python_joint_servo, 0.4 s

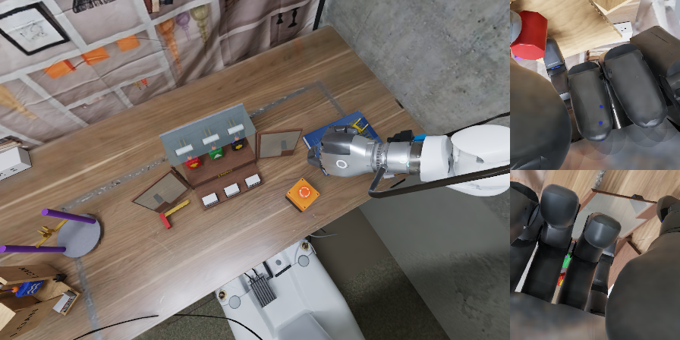R joints -59 -69 18 -130 -66 58 24, 482 -262 254, 65 -36 -67, -48 -88 -1, 42, tips -53 -133 240, -50 -187 240, -11 -127 172, 11 -127 167, 23 -134 139. L joints 84 45 -49 -112 20 -5 -41, 460 513 284, 26 -15 -96, 86 48 16, 20, tips -69 150 219, -70 180 220, -32 148 128, -13 151 125, 2 166 111. Camera 351 12 776, 29 -16 -94, -47 -88 0
right.servo_j([-1.031, -1.204, 0.312, -2.269, -1.155, 1.012, 0.418])
right.gripper.move(0.042)
right.move_thumb(-0.053, -0.133, 0.240)
right.move_index(-0.050, -0.187, 0.240)
right.move_middle(-0.011, -0.127, 0.172)
right.move_ring(0.011, -0.127, 0.167)
right.move_little(0.023, -0.134, 0.139)
left.servo_j([1.459, 0.784, -0.849, -1.958, 0.342, -0.082, -0.712])
left.gripper.move(0.020)
left.move_thumb(-0.069, 0.150, 0.219)
left.move_index(-0.070, 0.180, 0.220)
left.move_middle(-0.032, 0.148, 0.128)
left.move_ring(-0.013, 0.151, 0.125)
left.move_little(0.002, 0.166, 0.111)

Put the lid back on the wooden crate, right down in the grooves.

right.gripper.move(0.044)
right.move_index(-0.050, -0.186, 0.240)
left.servo_j([1.351, 0.886, -0.688, -1.821, 0.339, 0.064, -0.734])
left.gripper.move(0.000)
left.move_thumb(-0.069, 0.149, 0.219)
